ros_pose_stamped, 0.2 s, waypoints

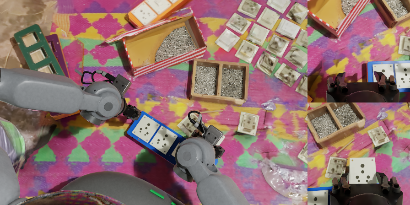R 430 -16 103, 42 -4 -91, -5 -100 1, 64. L 373 260 119, 28 0 -96, 0 -100 0, 70. Camera 118 -9 1304, 25 17 -95, 55 -83 0
right_pose: {position: {x: 0.4300, y: -0.0160, z: 0.1035}, orientation: {x: 0.976, y: -0.025, z: 0.217, w: 0.013}}
right_gripper: {position: 0.0641}
left_pose: {position: {x: 0.3729, y: 0.2605, z: 0.1190}, orientation: {x: 0.990, y: 0.000, z: 0.140, w: 0.000}}
left_gripper: {position: 0.0697}

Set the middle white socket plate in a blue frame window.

right_pose: {position: {x: 0.3968, y: 0.0101, z: 0.1004}, orientation: {x: 0.978, y: -0.012, z: 0.208, w: 0.005}}
right_gripper: {position: 0.0389}
left_pose: {position: {x: 0.3728, y: 0.2603, z: 0.1188}, orientation: {x: 0.990, y: 0.000, z: 0.139, w: 0.000}}
left_gripper: {position: 0.0694}
